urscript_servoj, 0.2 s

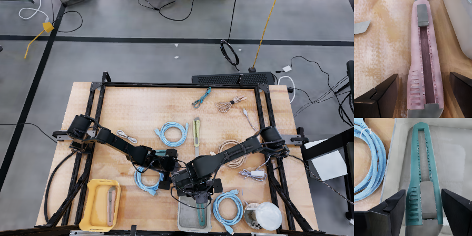R joints 22 121 95 -58 -27 -72, -223 -92 73, -45 -9 -89, -13 99 -4, 35. L joints -15 114 58 8 -4 -3, -116 -1 15, -11 -66 -74, -99 16 0, 49. Camera -295 4 1033, 41 1 -91, 2 -100 0
servoj([0.3847, 2.1118, 1.6514, -1.0091, -0.4678, -1.2574]) # right
rq_move(143) # right
servoj([-0.2551, 1.9972, 1.0092, 0.1470, -0.0765, -0.0536]) # left
rq_move(98) # left

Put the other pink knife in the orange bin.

servoj([0.3849, 2.1155, 1.6438, -0.9986, -0.4671, -1.2550]) # right
rq_move(255) # right
servoj([-0.2562, 2.0051, 1.0091, 0.1553, -0.0803, -0.0572]) # left
rq_move(95) # left
